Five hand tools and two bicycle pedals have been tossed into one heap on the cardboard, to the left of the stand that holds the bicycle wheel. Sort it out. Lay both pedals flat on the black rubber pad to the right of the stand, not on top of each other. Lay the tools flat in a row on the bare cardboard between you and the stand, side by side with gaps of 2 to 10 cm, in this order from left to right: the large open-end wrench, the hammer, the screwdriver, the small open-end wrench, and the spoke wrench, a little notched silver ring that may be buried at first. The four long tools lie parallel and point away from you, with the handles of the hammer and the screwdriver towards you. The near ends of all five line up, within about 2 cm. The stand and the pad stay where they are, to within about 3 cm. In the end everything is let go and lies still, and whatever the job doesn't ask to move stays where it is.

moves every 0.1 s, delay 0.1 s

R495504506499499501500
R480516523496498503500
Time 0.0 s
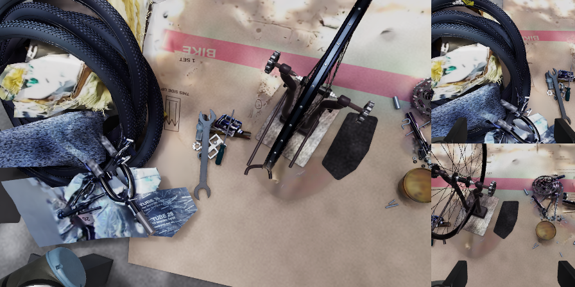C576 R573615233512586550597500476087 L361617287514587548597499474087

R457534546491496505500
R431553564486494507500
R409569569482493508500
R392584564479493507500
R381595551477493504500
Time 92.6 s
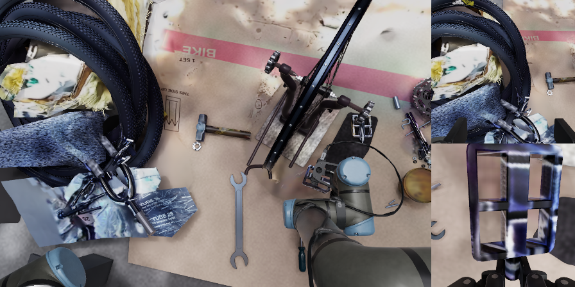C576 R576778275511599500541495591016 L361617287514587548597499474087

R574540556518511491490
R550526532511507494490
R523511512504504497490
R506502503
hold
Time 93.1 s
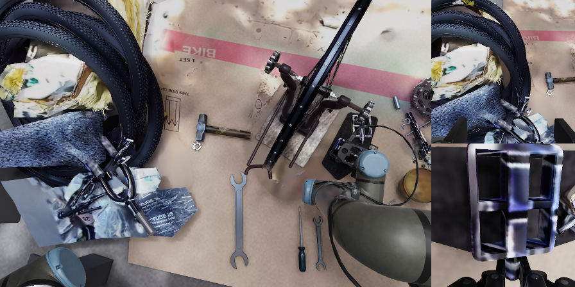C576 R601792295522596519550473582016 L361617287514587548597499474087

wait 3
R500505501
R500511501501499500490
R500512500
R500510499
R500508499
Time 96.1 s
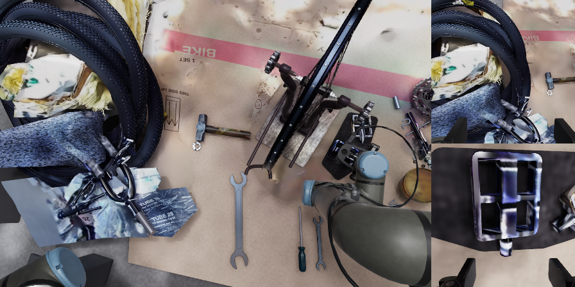C576 R600790294522596519550472582073 L361617287514587548597499474087

R499493502
R500498502
R500498502
R500498502
R500498502
R500498501
R500498501
hold
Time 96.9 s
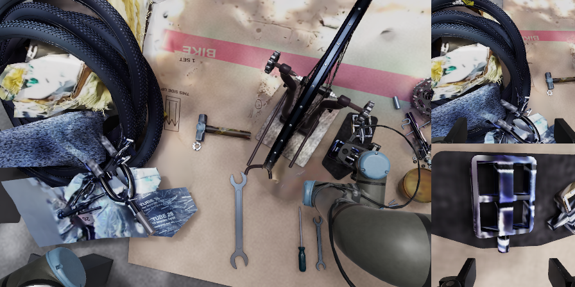C576 R600787294522596520550472582073 L361617287514587548597499474087

hold
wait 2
R493499498499498500500
R474497491497491500500
R449493480495480500500
R427489468494470501500
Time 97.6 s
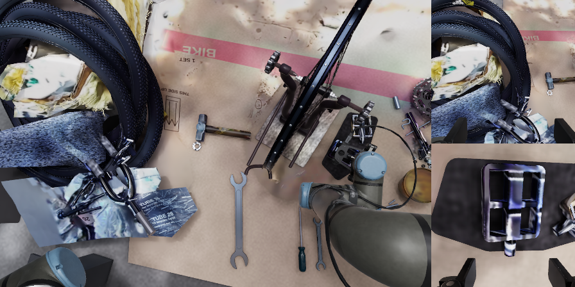C576 R594787292521596519544474586073 L361617287514587548597499474087

R414484455493462501500
R410480443492458500500
R414477432491456500500
R424475427492456500500
R438475427493459500500
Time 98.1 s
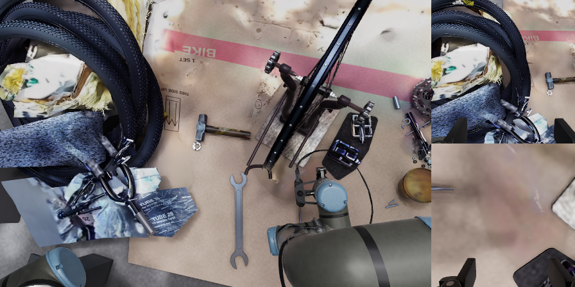C576 R556778268509598516485486598073 L361617287514587548597499474087

R452477434494464500500
R467481447495472500500
R481487467497482500500
R493494486499492500500
R498499497
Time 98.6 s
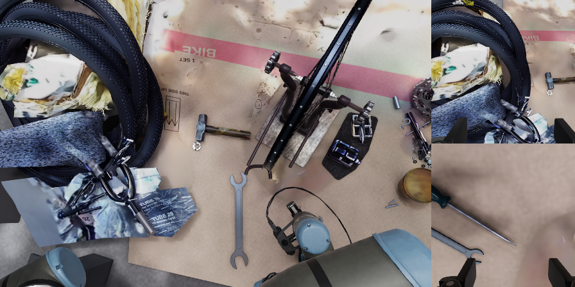C576 R539770243503599510443493582073 L361617287514587548597499474087

hold
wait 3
R485502506499496500500
R445504517497485501500
R395504525494471501500
R360500521493462502500
